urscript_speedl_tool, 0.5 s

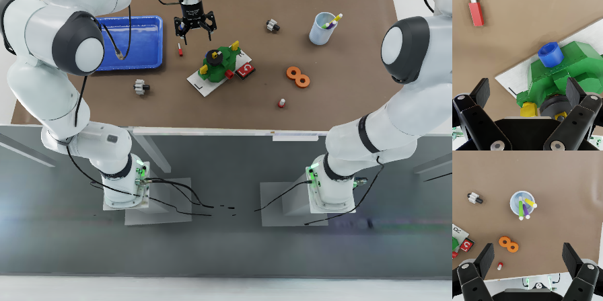R 432 636 832, 0 100 0, 99 0 -15, 88. L -96 883 724, 7 97 -25, 98 -3 18, 89. Camera 1001, 1 95 31, 100 -1 0

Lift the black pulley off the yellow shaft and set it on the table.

speedl(in_tool([0.000, 0.000, 0.000, 0.00, 0.00, 0.00]), a=5) # right
rq_move(0) # right
speedl(in_tool([-0.072, 0.066, -0.026, 0.00, 0.00, 0.01]), a=5) # left
rq_move(0) # left
